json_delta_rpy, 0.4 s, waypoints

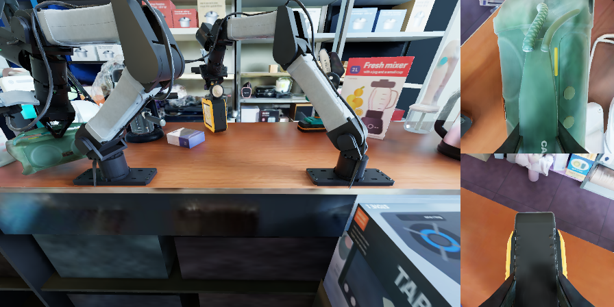R 432 93 196, 61 25 -75, 41 -91 4, 28. L 41 467 125, 11 41 -91, 65 66 38, 19. Camera -418 -10 279, 90 2 -43, 2 -100 -1

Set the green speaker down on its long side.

{"right": {"position": {"x": 0.0, "y": -2.0, "z": 34.0}, "rotation": {"roll": 3.5, "pitch": -3.2, "yaw": -1.5}, "grip": 0.00}, "left": {"position": {"x": 5.8, "y": 12.1, "z": 26.0}, "rotation": {"roll": 6.4, "pitch": -2.6, "yaw": -0.6}, "grip": 0.00}}
